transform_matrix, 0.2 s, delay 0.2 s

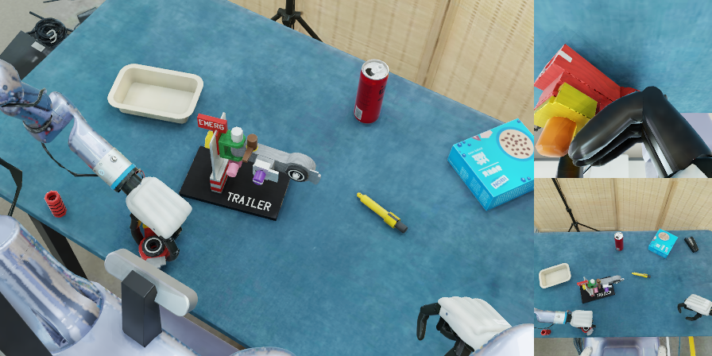R 300 -316 130, -55 53 -65, 74 67 -7, 29, tips -23 94 113, -43 116 139, -31 76 72, -48 78 65, -63 79 55. L 236 187 28, -50 -2 -86, 4 -100 0, 56, tips 13 87 125, 31 131 142, 28 79 84, 44 75 72, 59 76 62. Camera -125 -304 1135, 46 31 -83, 55 -83 0
right matrix: -0.396 0.738 -0.547 0.300 0.514 0.672 0.533 -0.316 0.761 -0.070 -0.646 0.130; gripper: 0.029; thumb: -0.023 0.094 0.113; index: -0.043 0.116 0.139; middle: -0.031 0.076 0.072; ring: -0.048 0.078 0.065; little: -0.063 0.079 0.055
left matrix: 0.864 0.039 -0.502 0.236 0.032 -0.999 -0.021 0.187 -0.502 0.002 -0.865 0.028; gripper: 0.056; thumb: 0.013 0.087 0.125; index: 0.031 0.131 0.142; middle: 0.028 0.079 0.084; ring: 0.044 0.075 0.072; little: 0.059 0.076 0.062

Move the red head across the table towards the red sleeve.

right matrix: -0.396 0.737 -0.547 0.300 0.513 0.672 0.534 -0.317 0.761 -0.069 -0.645 0.130; gripper: 0.035; index: -0.043 0.115 0.138
left matrix: 0.862 0.039 -0.505 0.236 0.033 -0.999 -0.021 0.188 -0.506 0.002 -0.863 0.018; gripper: 0.009; thumb: 0.013 0.086 0.126
